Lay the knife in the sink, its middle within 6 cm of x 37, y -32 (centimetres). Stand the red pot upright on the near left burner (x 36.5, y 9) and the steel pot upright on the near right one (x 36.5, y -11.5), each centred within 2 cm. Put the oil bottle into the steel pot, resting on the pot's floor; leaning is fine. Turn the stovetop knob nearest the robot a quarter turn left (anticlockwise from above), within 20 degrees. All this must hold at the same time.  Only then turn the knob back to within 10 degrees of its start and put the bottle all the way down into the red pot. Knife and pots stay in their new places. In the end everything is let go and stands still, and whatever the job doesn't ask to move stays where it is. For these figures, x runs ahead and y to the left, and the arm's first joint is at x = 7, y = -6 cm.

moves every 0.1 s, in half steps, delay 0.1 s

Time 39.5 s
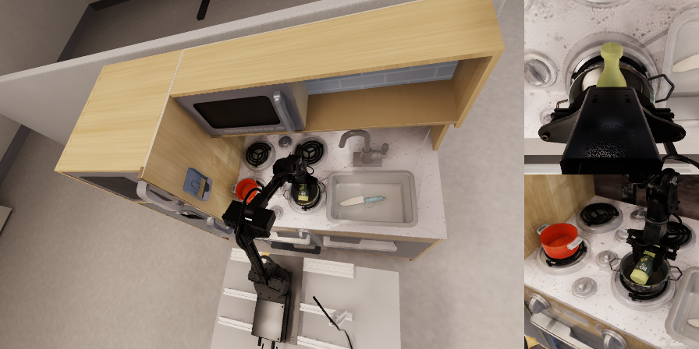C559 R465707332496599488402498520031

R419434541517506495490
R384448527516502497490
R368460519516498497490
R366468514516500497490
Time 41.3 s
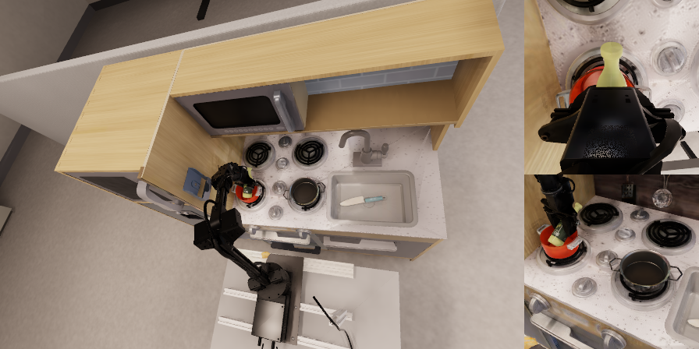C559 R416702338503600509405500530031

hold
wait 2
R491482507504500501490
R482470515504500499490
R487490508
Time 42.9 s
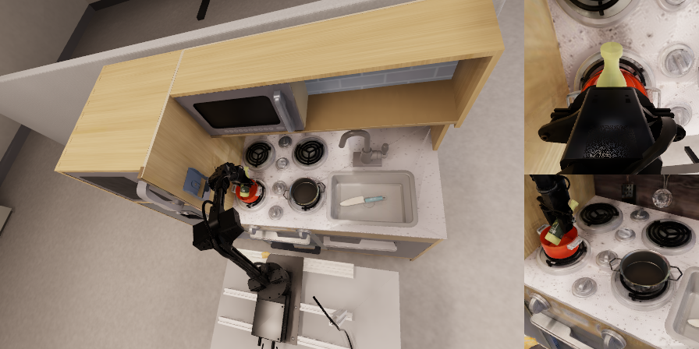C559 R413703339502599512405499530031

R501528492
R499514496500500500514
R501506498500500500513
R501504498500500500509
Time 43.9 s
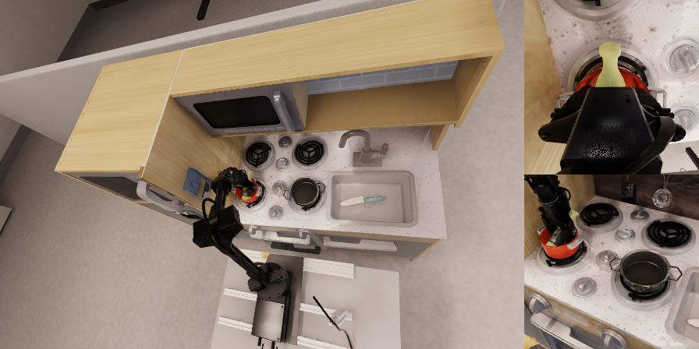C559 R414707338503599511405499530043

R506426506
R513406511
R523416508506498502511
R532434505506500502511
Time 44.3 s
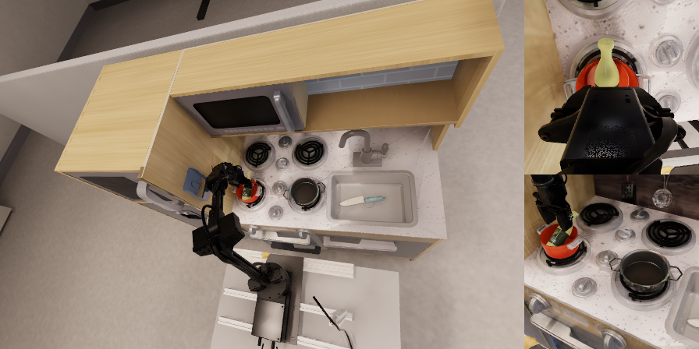C559 R414696336504600508404502528045

R528456504504502501508
R523468506
R513482505
R509488505
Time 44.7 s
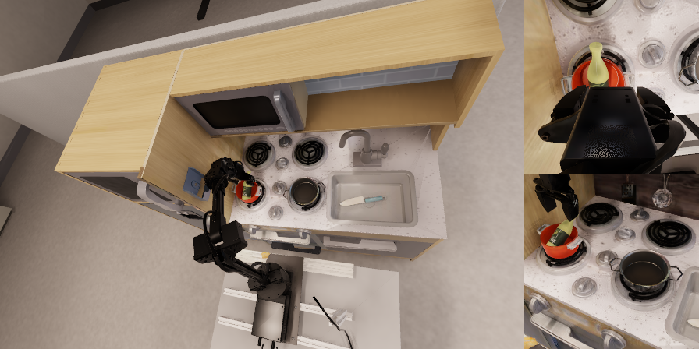C559 R418689336504599509404501528055

R506488506
R504490506
R504490506
R504490506
R502492505
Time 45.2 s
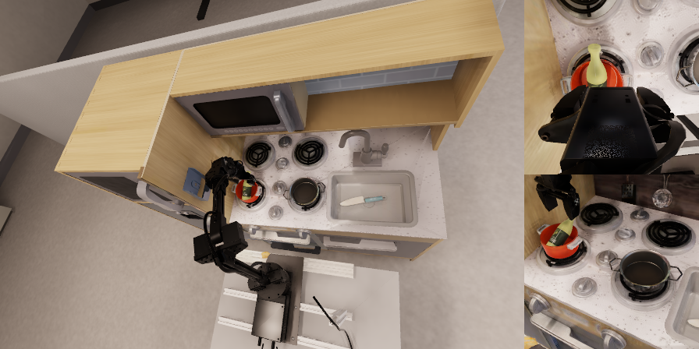C559 R419689337504599510404501528055

R501496503
hold
hold
hold
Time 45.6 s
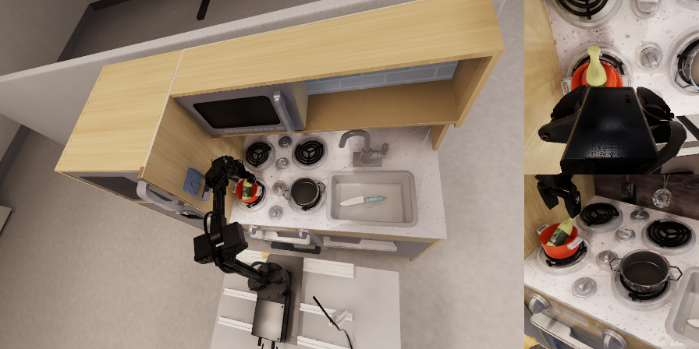C559 R419688337504599511404501528055

hold
hold
hold
hold
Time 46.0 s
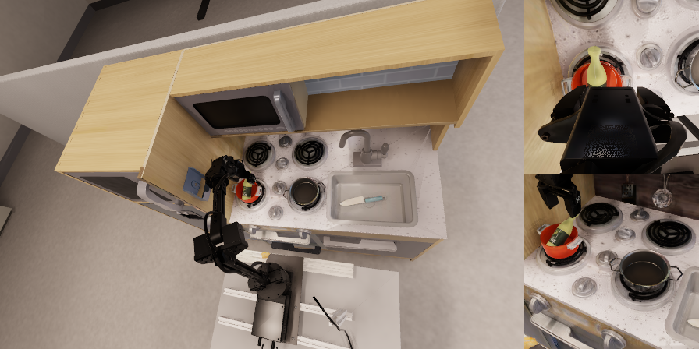C559 R419688337504599511404501528055

hold
hold
hold
hold
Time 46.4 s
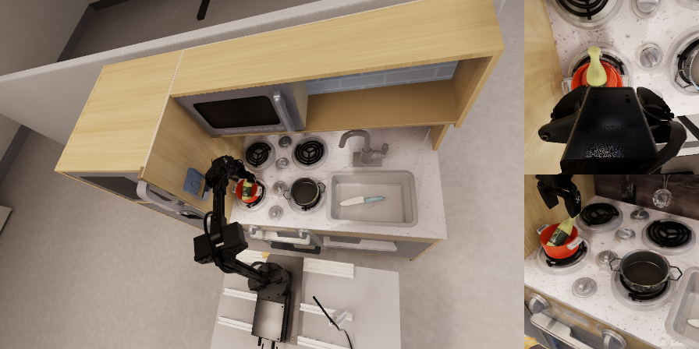C559 R419688337504599511404501528055

hold
hold
hold
hold
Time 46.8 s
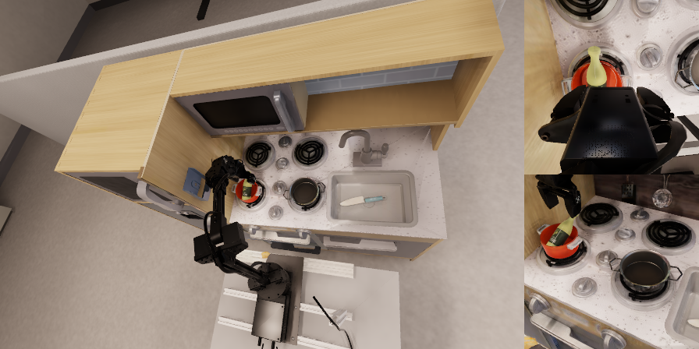C559 R419688337504599511404501528055

done
